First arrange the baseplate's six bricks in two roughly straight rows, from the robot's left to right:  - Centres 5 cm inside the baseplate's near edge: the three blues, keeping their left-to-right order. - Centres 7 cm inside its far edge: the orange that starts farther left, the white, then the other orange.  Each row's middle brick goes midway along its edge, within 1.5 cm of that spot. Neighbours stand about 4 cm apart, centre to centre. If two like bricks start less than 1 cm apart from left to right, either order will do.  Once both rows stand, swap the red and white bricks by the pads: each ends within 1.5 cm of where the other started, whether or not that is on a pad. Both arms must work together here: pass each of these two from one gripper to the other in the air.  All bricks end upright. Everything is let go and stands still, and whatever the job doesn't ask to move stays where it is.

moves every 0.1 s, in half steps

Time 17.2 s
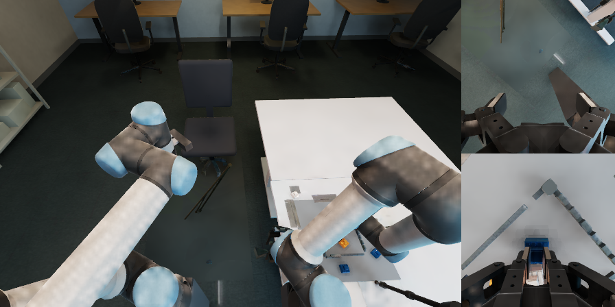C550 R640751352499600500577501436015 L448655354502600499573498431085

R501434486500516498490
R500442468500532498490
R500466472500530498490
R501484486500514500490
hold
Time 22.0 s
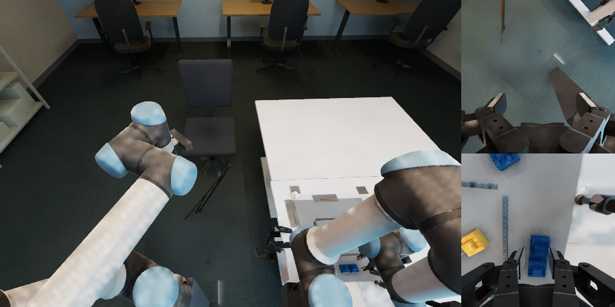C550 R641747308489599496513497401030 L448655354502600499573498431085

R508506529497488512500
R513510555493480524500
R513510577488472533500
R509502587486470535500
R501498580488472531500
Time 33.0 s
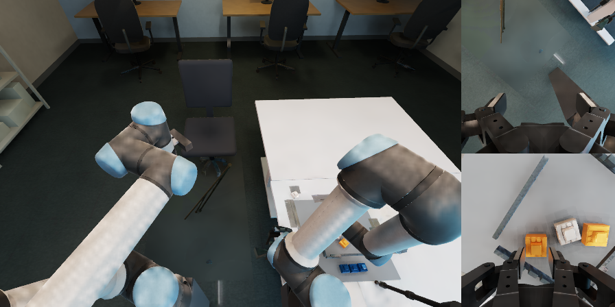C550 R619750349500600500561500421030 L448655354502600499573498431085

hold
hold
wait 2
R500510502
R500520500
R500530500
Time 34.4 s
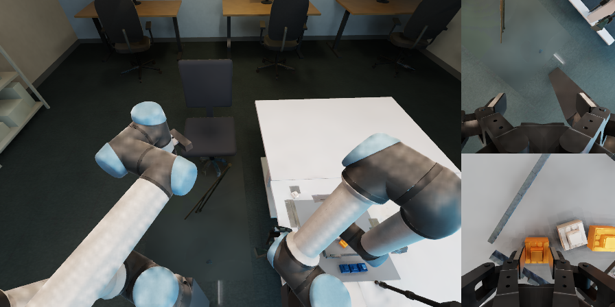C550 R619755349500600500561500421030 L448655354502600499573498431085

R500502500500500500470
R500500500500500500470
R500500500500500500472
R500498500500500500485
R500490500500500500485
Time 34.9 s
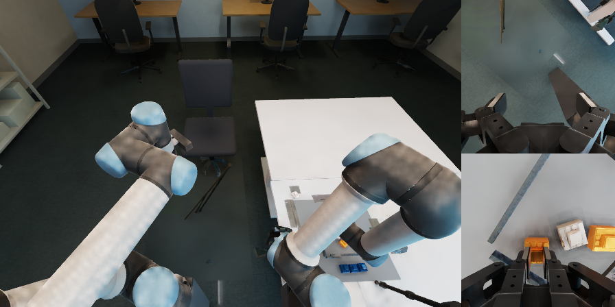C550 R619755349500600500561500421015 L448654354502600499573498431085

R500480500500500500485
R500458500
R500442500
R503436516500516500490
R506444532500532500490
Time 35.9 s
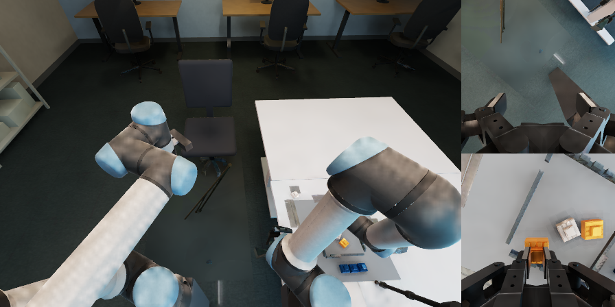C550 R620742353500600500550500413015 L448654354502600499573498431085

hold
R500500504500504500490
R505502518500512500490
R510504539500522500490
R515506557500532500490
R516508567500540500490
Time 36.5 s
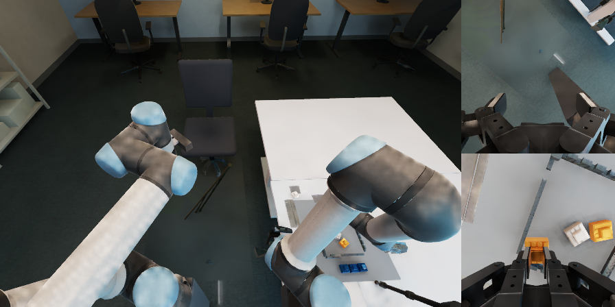C550 R622742360500600500536500407015 L448654354502600499573498431085

R516510573500544500490
R512510573500544502490
R508510569500538502490
R505508556500532500490
R504508538500520500490
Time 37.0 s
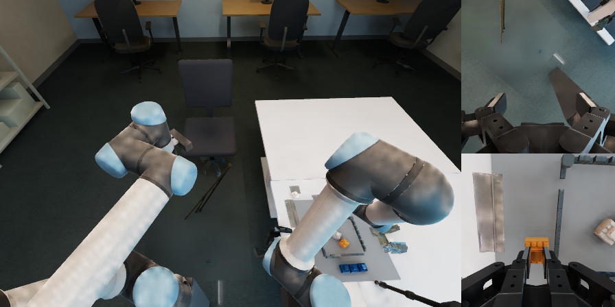C550 R624744375500600500507500400015 L448654354502600499573498431085

R501504516500510500490
R500502504
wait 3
R500510500
R500520500
R500528500
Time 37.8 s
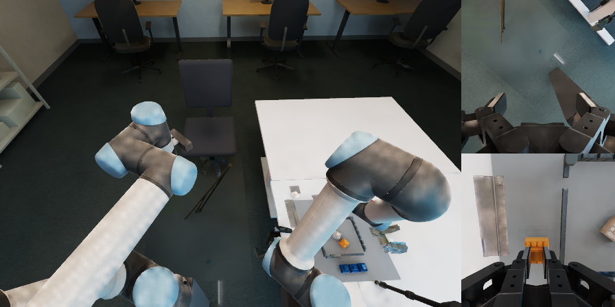C550 R624746376500600500505500400015 L448654354502600499573498431085

R500530500
R500530500
R500530500
R500528500
R500528500
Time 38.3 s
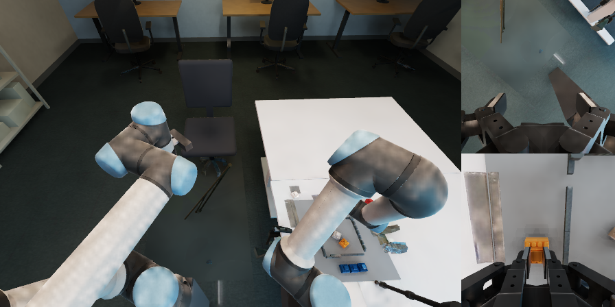C550 R624753376500600500505500400015 L448654354502600499573498431085

R500518500
R500510500
hold
hold
hold
R500502500500500500515
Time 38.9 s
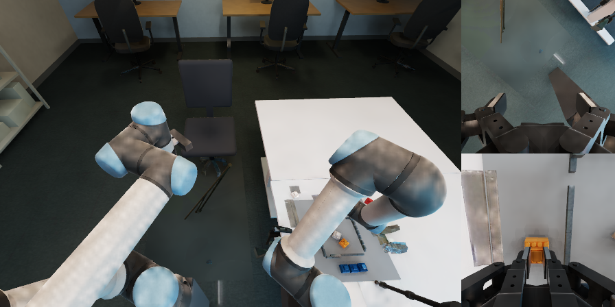C550 R624754376500600500505500400015 L448654354502600499573498431085

R500500500500500500515
R500500500500500500515
R500498500500500500508
R500488500
R500476500
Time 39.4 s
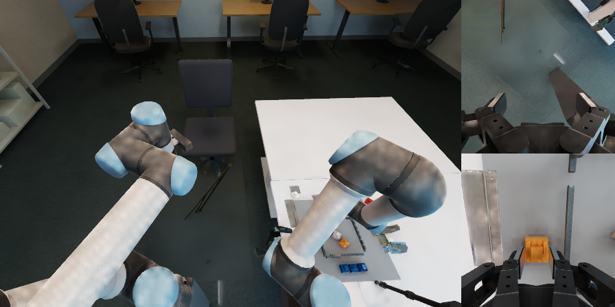C550 R624754376500600500505500400030 L448654354502600499573498431085

R503458482500516500500
R508450464500532500500
R508462468500528500500
R503482486500512500500
hold
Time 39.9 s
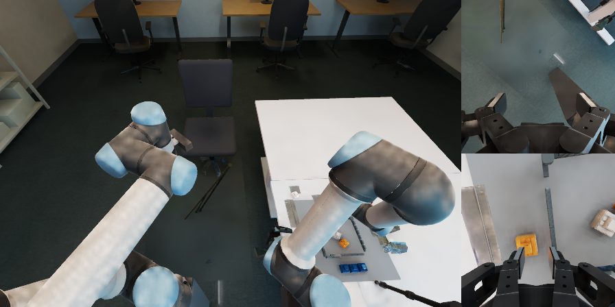C550 R625747372500600500491500400030 L448654354502600499573498431085

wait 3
R514504461500518500500
R535516382500556500500
R543522312500592500500
R528516327500588500500
R510506408500548498500
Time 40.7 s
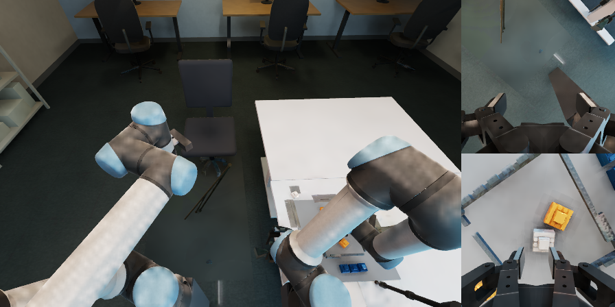C550 R631750345500600500447500415030 L448654354502600499573498431085

R501500476500514498500
hold
hold
hold
R500512498
R500522498
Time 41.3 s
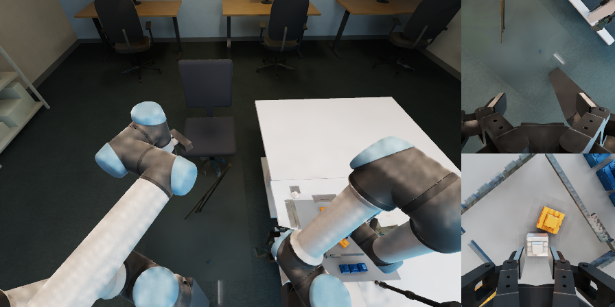C550 R631750343500600500445500417030 L448654354502600499573498431085

R500530498
R500530498
R500522498
R500512498
hold
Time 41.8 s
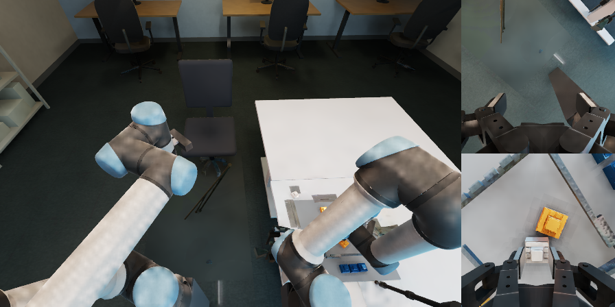C550 R631755343500600500445500417030 L448654354502600499573498431085

hold
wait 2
R500502500500500500470
R500500500500500500470
R500500500500500500472
R500498500500500500485
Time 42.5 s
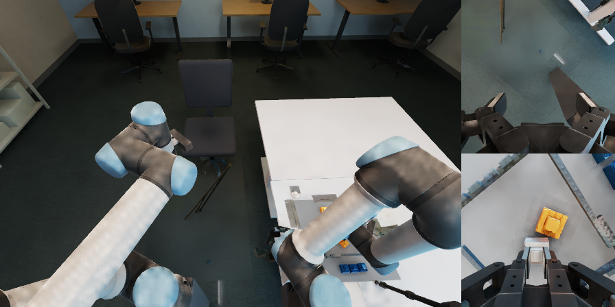C550 R631755343500600500445500417015 L448654354502600499573498431085

R500490500500500500485
R500480500500500500485
R500458500
R500442500
R503436516500484500490
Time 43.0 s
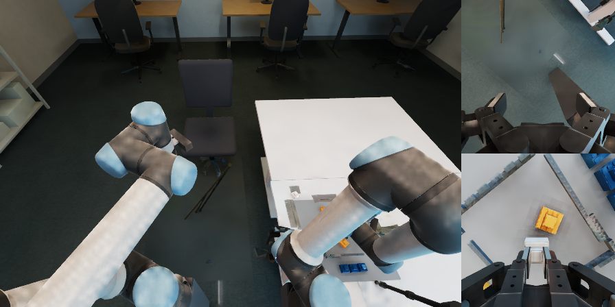C550 R631748343500600500445500416015 L448654354502600499573498431085

R504442532500468500490
R504464530500470500490
R503482514502486500490
R502498502
hold
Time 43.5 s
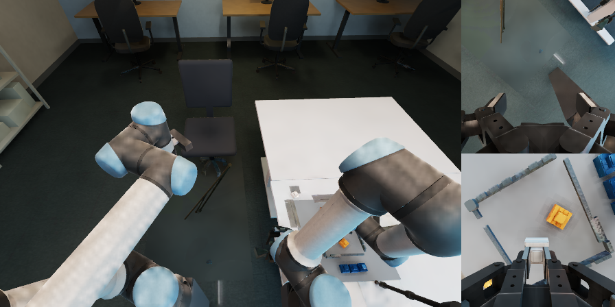C550 R631742347500600500457500410015 L448654354502600499573498431085

hold
hold
R508500537500482500490
R521506615500444500490
R523516692500410500490
R511518685500414500490
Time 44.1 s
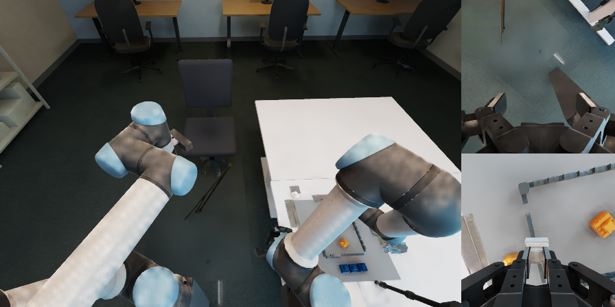C550 R634743364500600500484500401015 L448654354502600499573498431085

R500512604500452500490
R498504530500486500490
hold
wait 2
R500512500
R500522500
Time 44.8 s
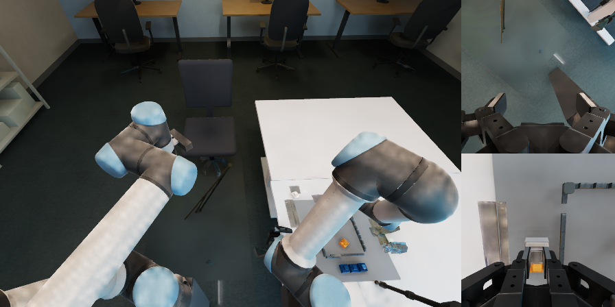C550 R634745377500600500505500400015 L448654354502600499573498431085

R500528500
R498528498
R498528498
R498530498
R498530500
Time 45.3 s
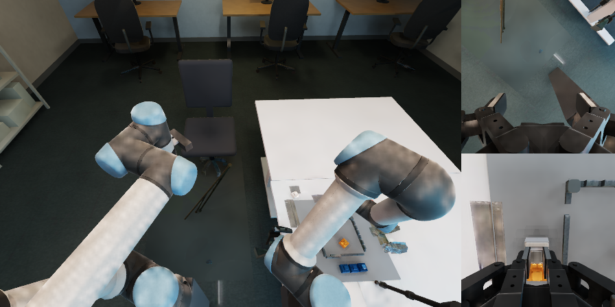C550 R634751377500600500505500400015 L448654354502600499573498431085

R500528500
R500520500
R500510500
hold
hold
hold
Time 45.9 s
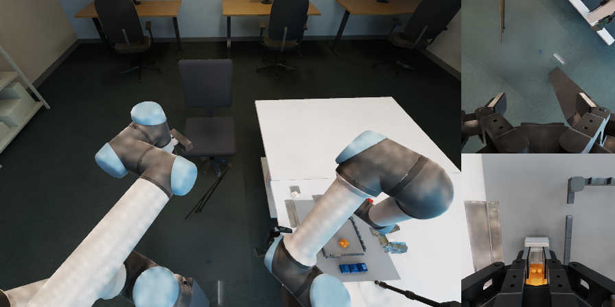C550 R634754377500600500505500400015 L448654354502600499573498431085

R500500500500500500515
R500500500500500500515
R500500500500500500515
R500498500500500500508
R500488500
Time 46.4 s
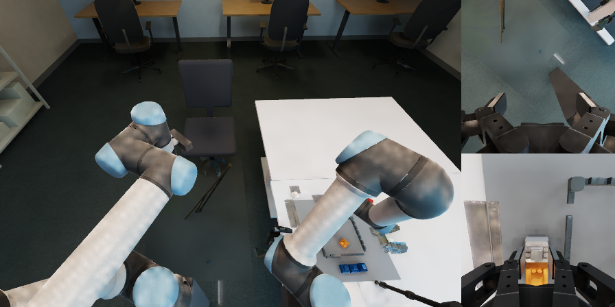C550 R634754377500600500505500400030 L448654354502600499573498431085

R500476500
R501460482500516500500
R502450464500532500500
R502462468500528500500
R501480486500512500500
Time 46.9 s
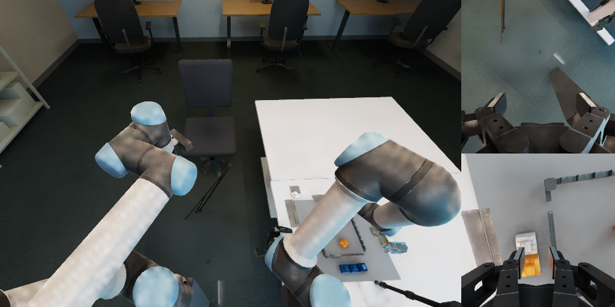C550 R634747372500600500491500400030 L448654354502600499573498431085

hold
hold
hold
R505500488500508498500
R512504459500526500500
R519510417500550500500
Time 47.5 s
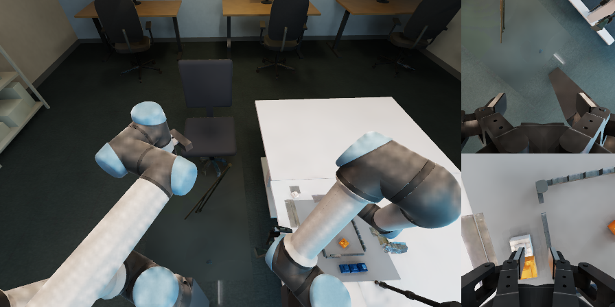C550 R636747368500600500482500402030 L448654354502600499573498431085

R521512381500570500500
R516512365500584498500
R506508362500588500500
R498506374500582500500
R490504397500568500500
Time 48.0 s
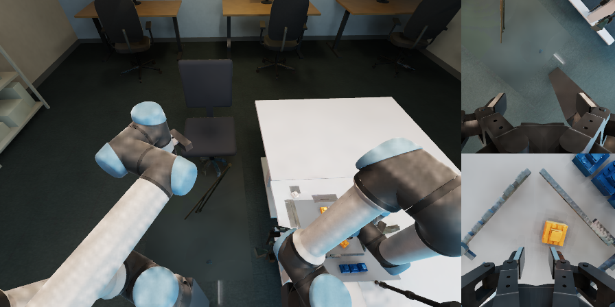C550 R637749339500600500428500430030 L448654354502600499573498431085

R492502435500546500500
R496500470500522500500
R500498492
hold
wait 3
R500510500
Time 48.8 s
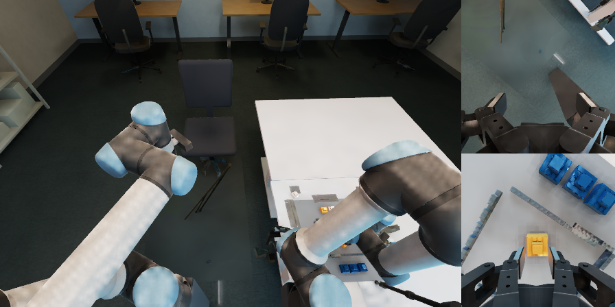C550 R637750334500600500419500442030 L448654354502600499573498431085

R500522500
R498530498
R498532498
R498520498
R498512500
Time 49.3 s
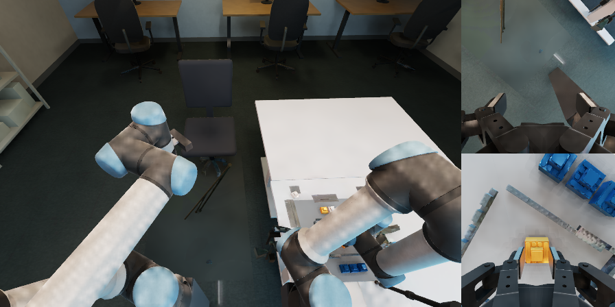C550 R636755334500600500419500442030 L448654354502600499573498431085

hold
hold
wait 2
R500502500500500500470
R500500500500500500470
R500500500500500500472
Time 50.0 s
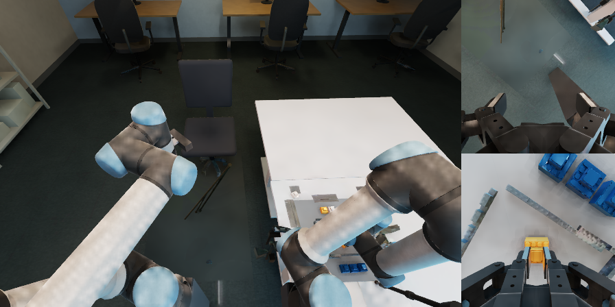C550 R636755334500600500419500442015 L448654354502600499573498431085

R500498500500500500485
R500490500500500500485
R500482500500500500485
R500458500
R500442500
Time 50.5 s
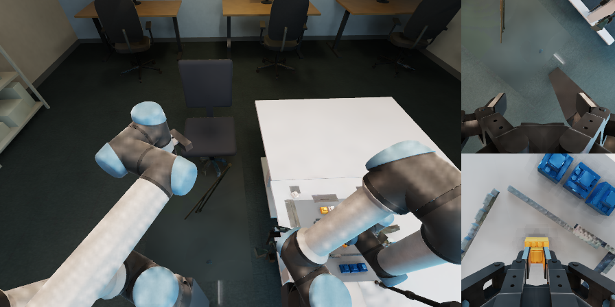C550 R636751333500600500419500442015 L448654354502600499573498431085

R505436516500484500490
R508442533500468498490
R508466531500470498490
R503484512500486498490
hold
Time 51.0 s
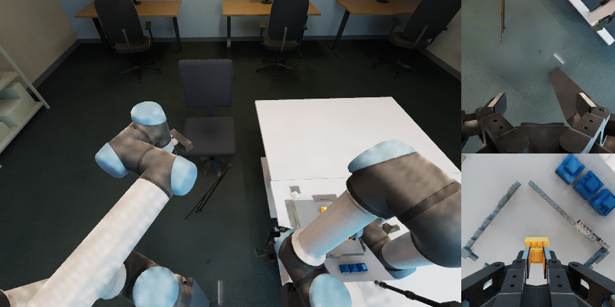C550 R637742337500600500428500431015 L448655354502600499573498431085

hold
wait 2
R505498510500494500490
R516500537500476500490
R528502574500450500490
R534506608500428500490
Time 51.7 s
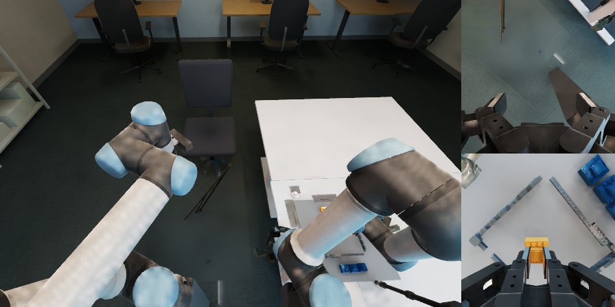C550 R640742346500600500442500418015 L448655354502600499573498431085

R532508632500416500490
R524512642500414502490
R512512637500418502490
R501512616500432502490
R495508580500454500490
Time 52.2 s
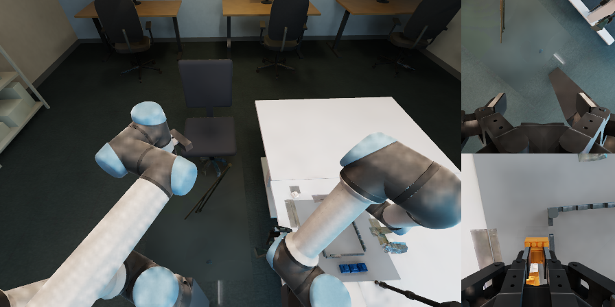C550 R645744374500600500499500400015 L448655354502600499573498431085

R496506538500480500490
R497504510
hold
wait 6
R500510500
R500520500
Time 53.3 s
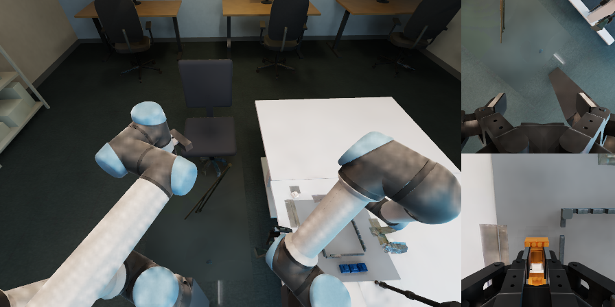C550 R644745377500600500504500400015 L448655354502600499573498431085

R500528500
R498528500
R498528500
R498528500
R498528498
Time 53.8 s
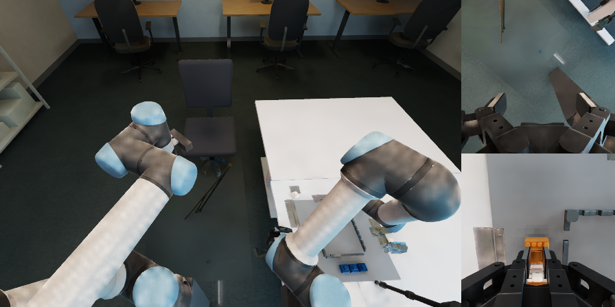C550 R644751377500600500505500400015 L448655354502600499573498431085

R498526498
R498518500
R498510500
hold
hold
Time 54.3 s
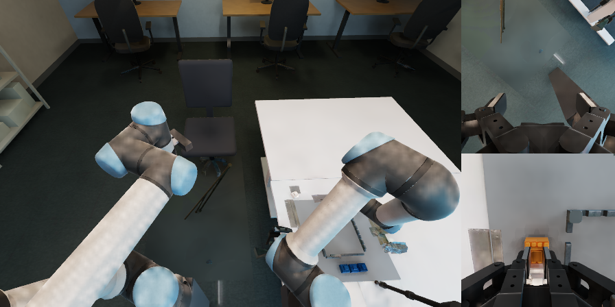C550 R644754377500600500505500400015 L448655354502600499573498431085

hold
R500500498500500500515
R500500498500500500515
R500500498500500500515
R500498500500500500508
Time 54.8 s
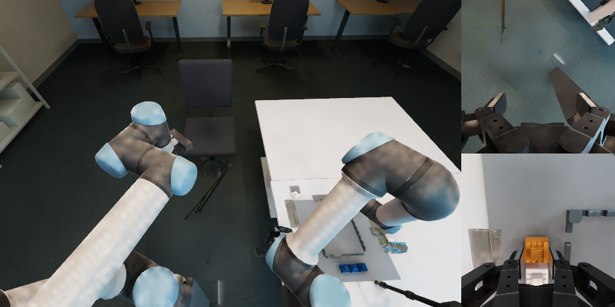C550 R644754377500600500505500400029 L448655354502600499573498431085

R500488500
R500476500
R518458503502514508517
R534450508505528514517
R532462508505524512515
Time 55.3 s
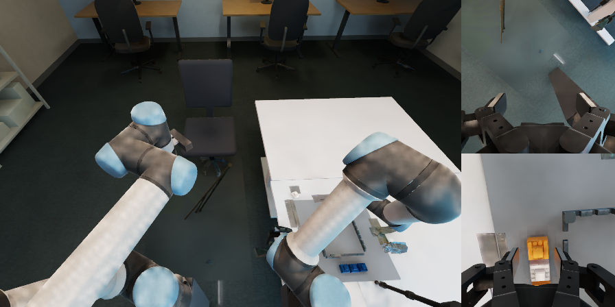C550 R647748378495600502495501400045 L448655354502600499573498431085

R516482505504510504500
R504496500
R504496500
R502496500
R502496500
hold
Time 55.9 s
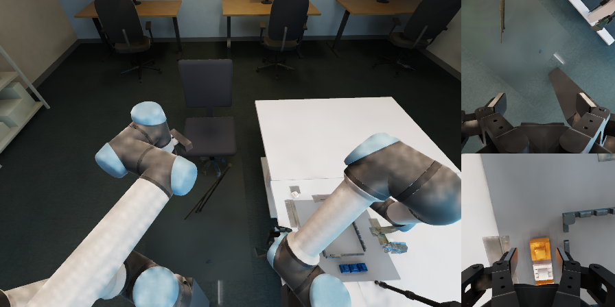C550 R648747378494600503493502400047 L448655354502600499573498431085

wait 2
R514502505500506502500
R545506517503520510500
R592512530507538518500
R634518534510554529500
R662520532512566533500
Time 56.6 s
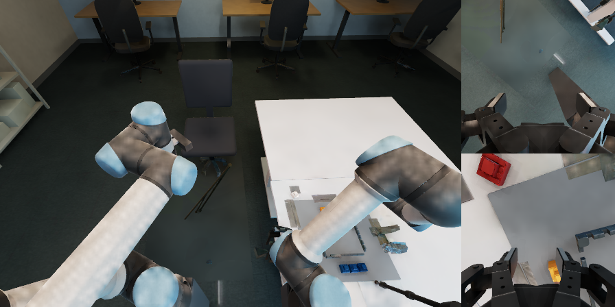C550 R666748383483598510468504405047 L448655354502600499573498431085

R671518520514570535500
R662514510512566533500
R634512498510552529500
R588510495505534520500
R540508496503516510500
